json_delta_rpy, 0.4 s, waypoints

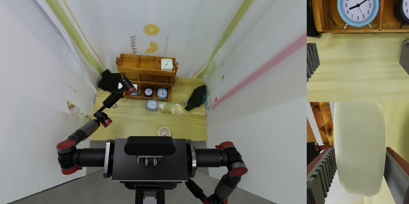R 129 -112 74, 95 29 -9, -9 -2 -100, 38. L 474 160 184, 16 -2 -99, -9 -100 0, 70. Camera 28 -3 1267, 32 -1 -95, 0 -100 1

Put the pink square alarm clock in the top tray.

{"right": {"position": {"x": 112.1, "y": 21.2, "z": 107.9}, "rotation": {"roll": 0.5, "pitch": 4.1, "yaw": 2.7}, "grip": 0.32}, "left": {"position": {"x": -0.2, "y": 0.0, "z": -0.2}}}
